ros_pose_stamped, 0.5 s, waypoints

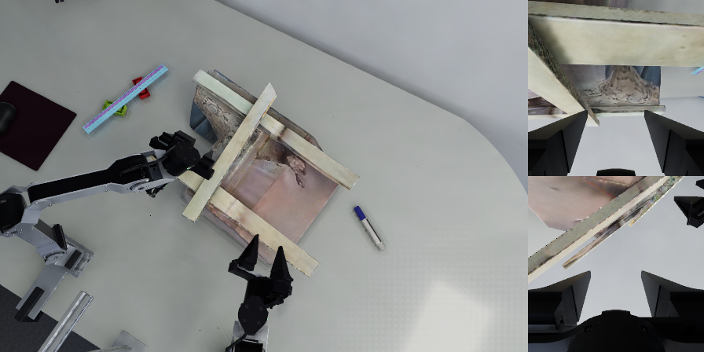R 265 -194 249, 92 33 -21, -14 78 60, 68. L 394 82 222, 72 3 -70, 1 100 4, 72. Camera 119 -276 1290, 26 16 -95, 50 -86 -1
right_pose: {position: {x: 0.2652, y: -0.1944, z: 0.2493}, orientation: {x: 0.126, y: 0.766, z: 0.303, w: 0.552}}
right_gripper: {position: 0.0685}
left_pose: {position: {x: 0.3942, y: 0.0817, z: 0.2218}, orientation: {x: 0.011, y: 0.921, z: 0.019, w: 0.388}}
left_gripper: {position: 0.0721}

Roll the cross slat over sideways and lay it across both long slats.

right_pose: {position: {x: 0.2738, y: -0.1605, z: 0.2592}, orientation: {x: 0.163, y: 0.756, z: 0.407, w: 0.486}}
right_gripper: {position: 0.0679}
left_pose: {position: {x: 0.4438, y: 0.0103, z: 0.2189}, orientation: {x: 0.002, y: 0.960, z: 0.000, w: 0.279}}
left_gripper: {position: 0.0723}
